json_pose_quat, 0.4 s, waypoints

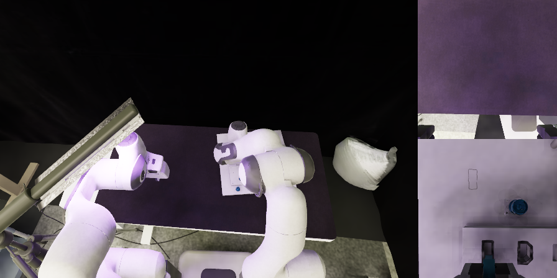R 570 -134 45, -3 2 -100, 9 -100 -2, 8. L 328 243 305, 0 1 -100, -5 -100 -1, 78. Camera -102 -42 1215, 56 3 -83, 2 -100 -3
{"right": {"position": [0.570, -0.134, 0.045], "rotation": [0.011, -0.999, -0.043, 0.012], "gripper": 0.008}, "left": {"position": [0.328, 0.243, 0.305], "rotation": [0.006, -1.000, 0.024, -0.001], "gripper": 0.078}}

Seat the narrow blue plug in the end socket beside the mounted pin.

{"right": {"position": [0.578, -0.131, 0.040], "rotation": [-0.001, -0.999, -0.039, 0.001], "gripper": 0.000}}
